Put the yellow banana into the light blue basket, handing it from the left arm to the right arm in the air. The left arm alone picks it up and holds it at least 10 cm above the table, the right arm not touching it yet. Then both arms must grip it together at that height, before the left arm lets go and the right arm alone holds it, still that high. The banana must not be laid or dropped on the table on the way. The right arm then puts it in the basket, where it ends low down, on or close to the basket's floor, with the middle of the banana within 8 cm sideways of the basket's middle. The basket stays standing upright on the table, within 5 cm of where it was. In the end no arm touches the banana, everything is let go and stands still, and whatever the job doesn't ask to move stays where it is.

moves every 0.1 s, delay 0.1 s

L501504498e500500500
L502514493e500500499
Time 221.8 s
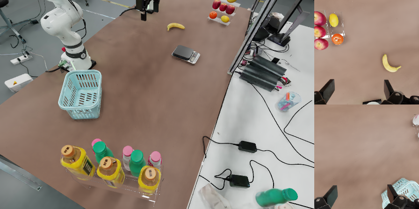C555 R499596420504600494448498415088e391553475 L617596644496600502440499420087e520556700

L504530485e500500498
L504545478500498499500e499500497
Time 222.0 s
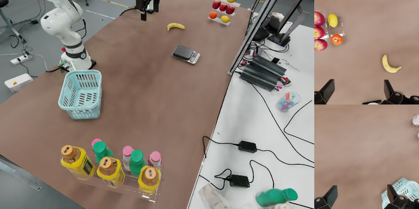C555 R499596420504600494448498415088e391553475 L617600642496600502440499420087e520556700

L501558473e498500496
L497567472500498499500e497500496
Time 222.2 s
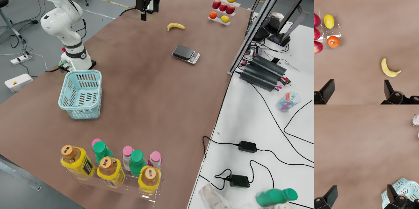C555 R499596420504600494448498415088e391553475 L618610637496600502441499420087e520556699

L492576472500498499500e497500495
L485582474500498498500e497500495
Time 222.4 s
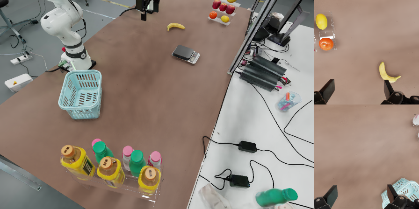C555 R499596420504600494448498415088e391553475 L617625631496600502442500419087e520556697

L476586477499498498500e496500496
L469586482499498498500e495500497
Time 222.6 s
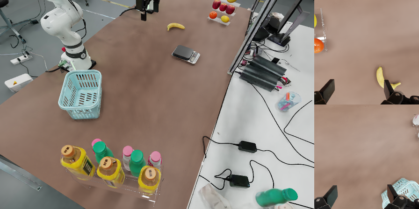C555 R499596420504600494448498415088e391553475 L613643625497600502443500418087e520557696

L463584489499497498500e496500496
L457580494499497498500e496500495
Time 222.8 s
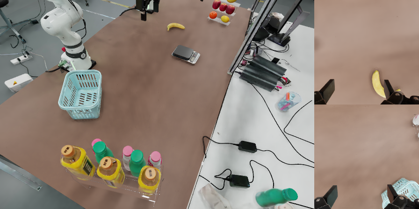C555 R499596420504600494448498415088e391553475 L605661622497600502444500417087e519557695

L454574500e496500495
L454565506499499498500e497500496
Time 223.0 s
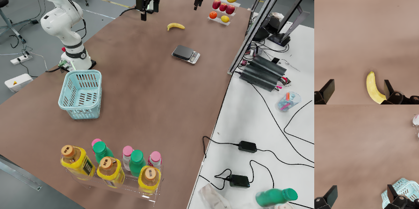C555 R499596420504600494448498415088e391553475 L596678621498600501446500416087e518557694

L457555510499498499500e498500497
L460545512e498500497
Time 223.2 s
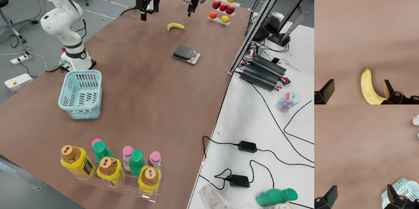C555 R499596420504600494448498415088e391553475 L586691623499600501447500416087e518557693

L467534512e498500497
L475524509499499499500e498500498
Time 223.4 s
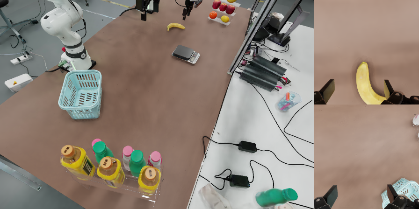C555 R499596420504600494448498415088e391553475 L578700626499600501447500415087e518557692

L486513505e498500499
L496504502e499500500
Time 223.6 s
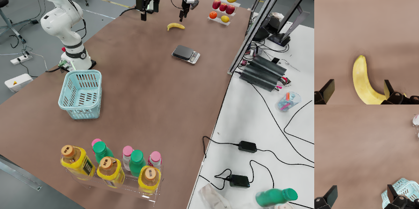C555 R499596420504600494448498415088e391553475 L573704628499600500448500415087e517557691

hold
hold
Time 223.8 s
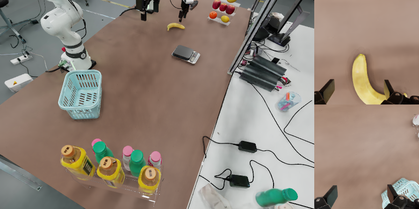C555 R499596420504600494448498415088e391553475 L573705628499600500448500415087e517557691

hold
hold
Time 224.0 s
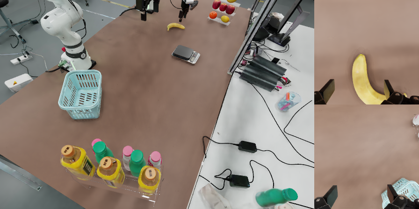C555 R499596420504600494448498415088e391553475 L573705628499600500448500415087e517557691

hold
L499511502
L499523504
L500530504500499499482
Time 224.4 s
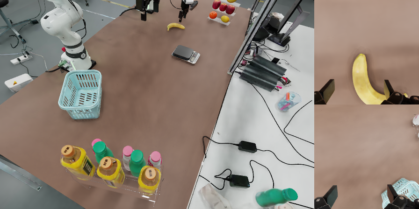C555 R499596420504600494448498415088e391553475 L572707629499600500448500415087e518558690

L501526502500499499482
L501517501500500499484
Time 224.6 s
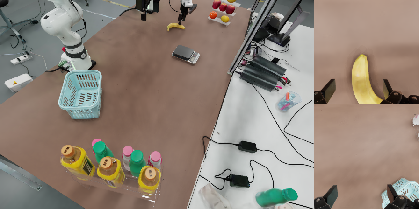C555 R499596420504600494448498415088e391553475 L572713629499600500449500414079e521560687

L500513500500500500484
L501512500500500500489
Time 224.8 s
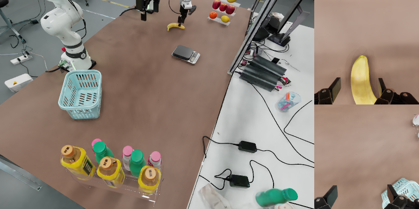C555 R499596420504600494448498415088e391553475 L572716630500600501449500414067e523561685

L501510499500500500492
L501508499
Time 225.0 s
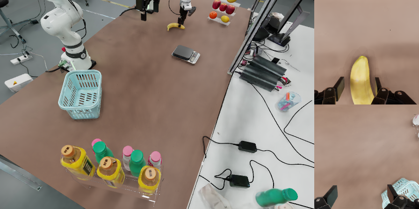C555 R499596420504600494448498415088e391553475 L572718630499600501449500414057e524562683

L501508500
L501508500
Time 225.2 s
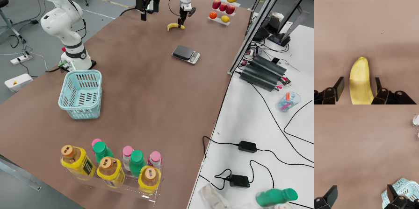C555 R499596420504600494448498415088e391553475 L572720630499600501449500414058e525563682

L501508500
L501505499499500500460
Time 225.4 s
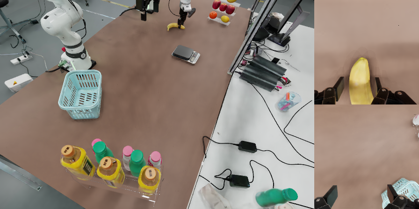C555 R499596420504600494448498415088e391553475 L572721630499600501449500414058e526563681

L501503499499500500460
L500502499500500500460
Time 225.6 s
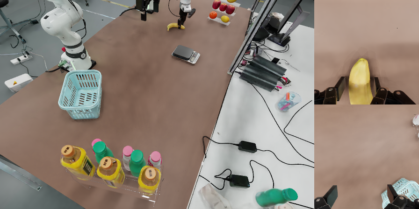C555 R499596420504600494448498415088e391553475 L572722630500600500449500414050e526564681

L499502500500500500460
L500502499500500500465
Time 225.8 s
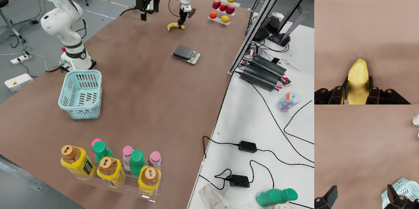C555 R499596420504600494448498415088e391553475 L572722630499600500449500414032e526564681

L500501500500500500469
L501501500500500500469
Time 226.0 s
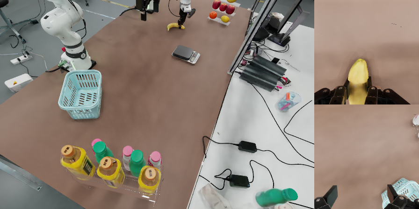C555 R499596420504600494448498415088e391553475 L572722630499600500449500414030e526564681

L501501500500500500469
R500505508504501499500 L500491498
R500510517508502499500 L498481496
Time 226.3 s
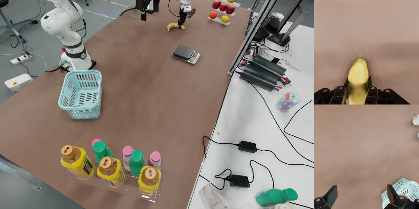C555 R499596421505600495448498415088e391553475 L572722630499600500449500414030e526564681

R499515524511502498500 L494470489497500501490
R499516528512503498500 L491468484494500502490
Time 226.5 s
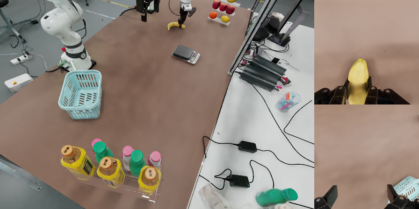C555 R499599425505600502446505416088e390553475 L572718628500600500449499414030e524562683

R500512520509502498500 L492480488495501503490
R500512520509502498500 L492483487493501504490
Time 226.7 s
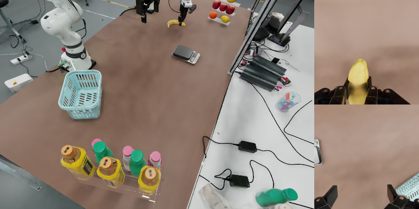C555 R499602430507599510445512417088e389552475 L570711625498600495449495414030e521560687

R501514524512503497500 L490480480490500505490
R499512521509502498500 L490481482491500504490
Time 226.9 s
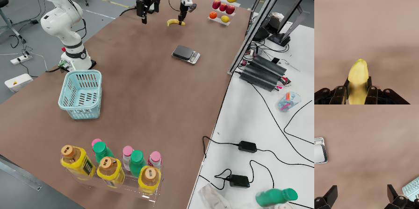C555 R499604435508598517444519419088e388552476 L569708622495599490449489415030e519558689

R500512520509502498500 L489482483492500505490
R501513526511502498500 L490482478490500505490
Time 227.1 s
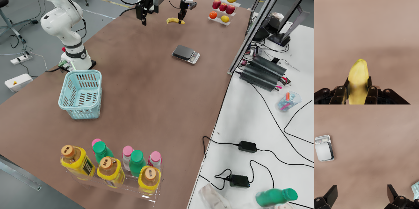C555 R499607439510597524443525422088e386552476 L567704618492598484450483415030e517557691

R500513520509502498500 L491484479491501504490
R500513519509502498500 L490484480491500504490
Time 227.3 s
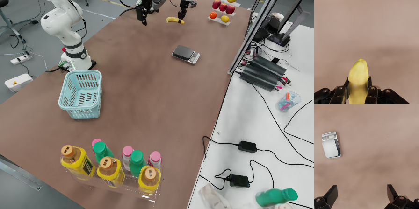C555 R500610444512594531442532425088e385552477 L565701613489597477450475417030e516557691

R500512526512503497500 L489484478489500505490
R499512521510502498500 L490484479490500505490
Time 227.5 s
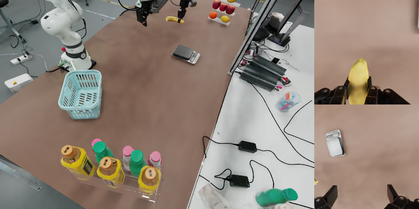C555 R500612449514592538441538429088e384552477 L563698609486595472451469418030e515556692

R500513520509502498500 L489484480491500504490
R501511526511502498500 L489484476490500505490
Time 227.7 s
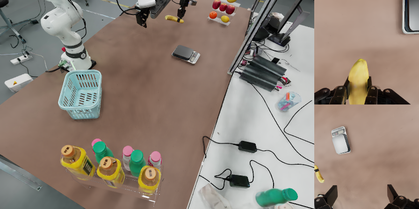C555 R500615453515589544441544432088e383552478 L561694605483592465453461421030e514556693

R500512521509502498500 L490486478491501504490
R500513520509502497500 L491487480491501504490
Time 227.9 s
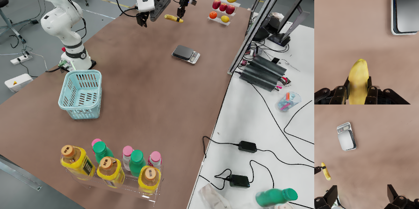C555 R500618458517585550440550437088e382552478 L559691600480589459454454424030e513556693

R501511525512503497500 L490485476489500505490
R500512521509502498500 L490485477490500504490
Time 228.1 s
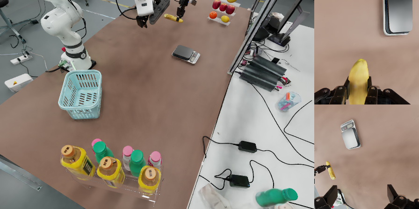C555 R500620462519580556440555442088e381552478 L557689596477586454455449427030e513556693

R501513520508502498500 L490488479491500504490
R502510525511503498500 L489486476490500505490
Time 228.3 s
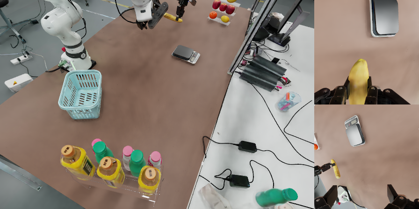C555 R501623467521576561440559446088e380552478 L555686591475582448457442431030e513556692

R500512521510502498500 L491487477490500504490
R501513519509502498500 L491489478491500503490
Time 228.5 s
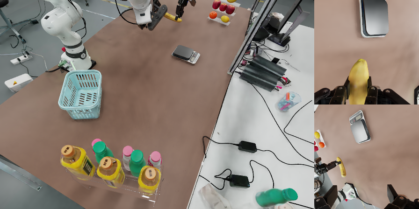C555 R501626472523571567440564453088e380552479 L553683586472577442459436435030e513556692

R502510525511503497500 L488487474490500505490
R501511521509502498500 L491487477491500504490
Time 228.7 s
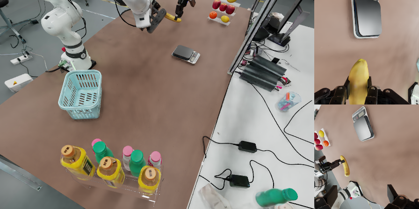C555 R501628476525566571440568458088e380552479 L550680582470572438461431439030e514556691

R500514520509502498500 L492489478491500503490
R502509524512503497500 L489487475489500504490
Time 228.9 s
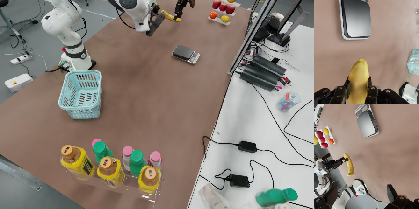C555 R501631481527561575440571464088e380552479 L549678577468567433463426443030e515557690

R501512521510502498500 L490488477491500504490
R502514520509502498500 L491490478492500504490
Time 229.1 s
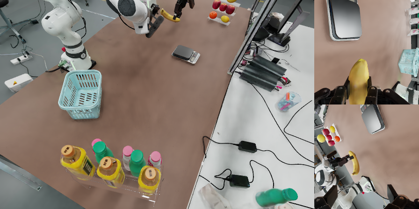C555 R502633486529553579441575471088e380552478 L546675572465561429466421449030e515557689

R504509524511503498500 L489486474489500505490
R502511521509502498500 L491488477490500504490
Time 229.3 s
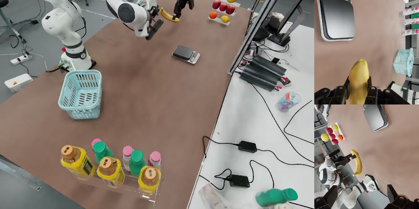C555 R502635490531548582441578477088e381552478 L544672568463555425469417454030e516558688

R502514520509502498500 L492491478491500503490
R504509524511503497500 L490486474489500504490
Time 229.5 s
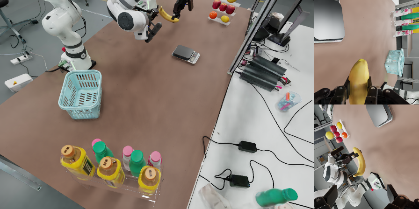C555 R503638495533542585442580484088e383552478 L542671563462549422471413460030e518559686

R501511522509502498500 L491488477491499504490
R502513522509502498500 L491492478492499504490
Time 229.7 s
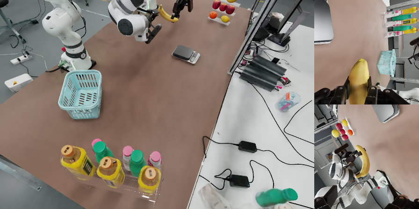C555 R503640500535534587443582491088e385552477 L540667558460542418474409466030e519560685

R505508524511503498500 L489486474489500504490
R503512521509502498500 L491488477491500503490
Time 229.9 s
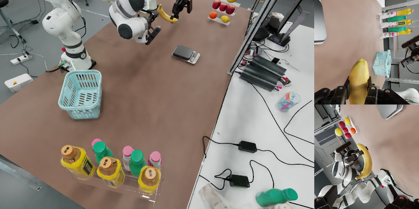C555 R504641504537528589444583498088e387552477 L538665553459535416477407472030e521561683

R503513521509502498500 L491492478492500504490
R506507523512503497500 L490486474489500505490
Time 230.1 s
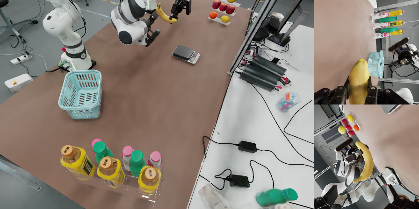C555 R504645509538521590445583504088e391553476 L536663549458529414480405478030e522562681

R502510522510502498500 L491489476490499504490
R503512520507502499500 L493494480493499503490
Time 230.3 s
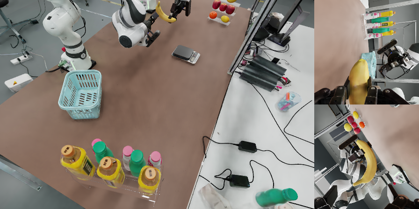C555 R505647514540513591446583512088e395553476 L533661543457521412483403485030e524564679

R506502517507502498500 L492489481492500503490
R504505520507502498500 L491489480492500503490
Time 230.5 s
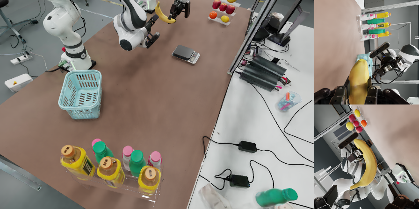C555 R506648517542508591447583517088e398554476 L532659540457515411486402490030e526566677

R502508515505501499500 L494496485495499502490
R503503509 L496494489496499502490
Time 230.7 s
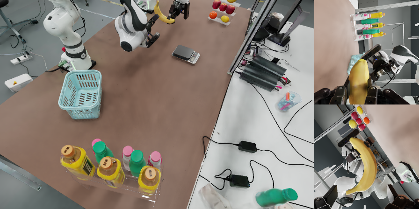C555 R506650521543503590448583521088e401555476 L530658536457510410488401495030e527567675

R504499508 L496493490496500501490
R504501510501501500500 L496495491496500501490
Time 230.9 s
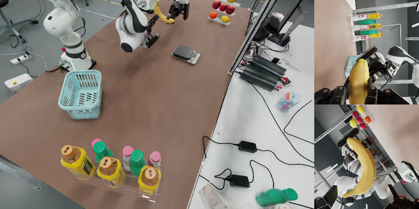C555 R507650523543502590448583522088e403556476 L529656534457507410489401497030e528568674

R503502508 L498497492496500501490
R502503506 L498496493497500501490
